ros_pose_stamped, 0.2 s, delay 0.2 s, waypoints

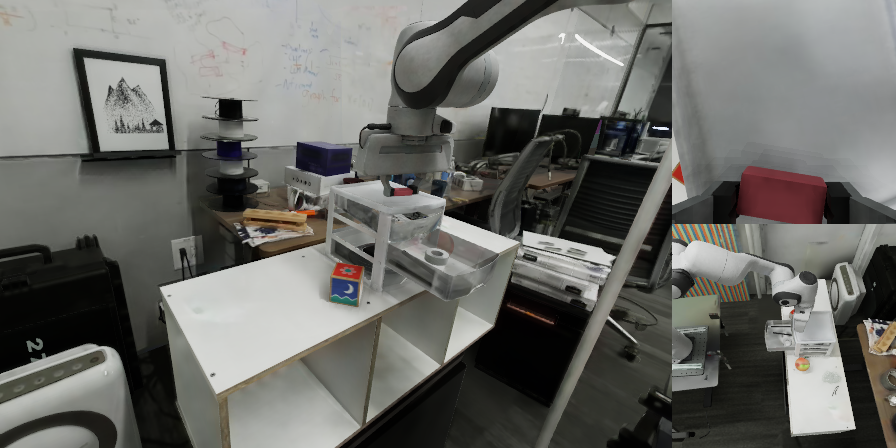R 670 22 501, -2 -2 -100, -26 -96 2, 45. Camera 268 534 668, 71 -61 -37, -63 -78 7
pose: {position: {x: 0.6703, y: 0.0221, z: 0.5007}, orientation: {x: 0.991, y: -0.133, z: -0.007, w: 0.011}}
gripper: {position: 0.0453}

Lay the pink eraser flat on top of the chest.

pose: {position: {x: 0.6853, y: 0.0265, z: 0.4883}, orientation: {x: 0.991, y: -0.133, z: 0.000, w: -0.003}}
gripper: {position: 0.0412}
